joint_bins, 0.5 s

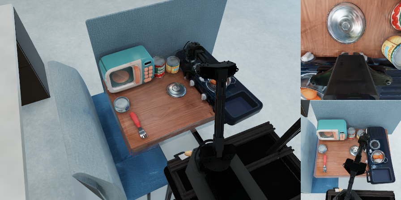R joints -14 30 -8 2 64 -114, 395 -97 63, 2 0 -100, 99 15 2, 9. Camera -198 291 752, 58 -20 -78, -34 -94 0

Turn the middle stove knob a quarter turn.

121 131 130 130 123 122 42
